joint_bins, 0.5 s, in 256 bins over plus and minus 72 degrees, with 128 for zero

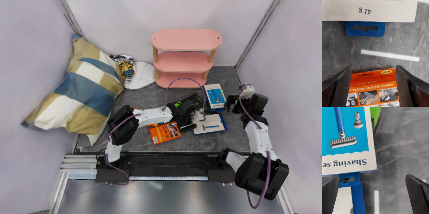R joints -23 60 36 -10 -19 -14, 306 -381 149, 85 0 -53, 1 -100 2, 84. L joints -61 116 83 -30 11 16, 203 -104 55, 6 -49 -87, -98 -18 4, 54. Camera -113 17 855, 50 3 -87, 1 -100 -3

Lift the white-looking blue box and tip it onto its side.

128 128 128 128 128 128 255 128 128 127 130 129 128 231
